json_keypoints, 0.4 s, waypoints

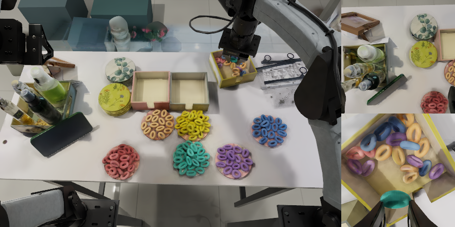R 446 -111 88, 7 -4 -100, -32 -95 1, 24. L 273 352 325, 49 -1 -87, -1 -100 0, 98. Camera -23 52 679, 43 4 -90, 3 -100 -2
{"right": {"points": [436.8, -107.3, 207.2, 452.6, -90.7, 87.4, 438.6, -132.3, 87.9]}, "left": {"points": [214.2, 353.0, 429.6, 272.2, 293.0, 325.0, 273.6, 411.2, 324.8]}}

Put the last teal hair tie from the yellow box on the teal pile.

{"right": {"points": [433.9, -106.2, 228.7, 453.4, -87.5, 110.0, 441.4, -125.7, 108.8]}, "left": {"points": [214.0, 353.0, 429.5, 272.2, 293.0, 325.0, 273.7, 411.2, 324.8]}}
